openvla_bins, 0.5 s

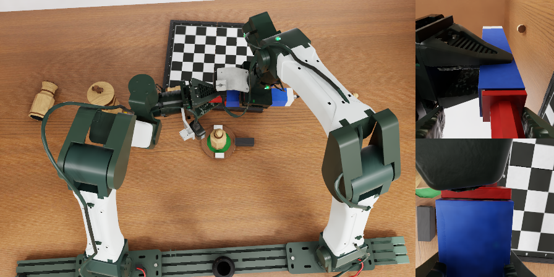R 88 -99 854, -27 28 92, -1 -96 29, 34. L 26 -103 837, 99 -16 6, -1 26 97, 59. Camera 895, -1 -33 -94

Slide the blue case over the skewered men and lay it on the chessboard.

123 127 128 126 124 130 0 75 137 124 129 127 127 166
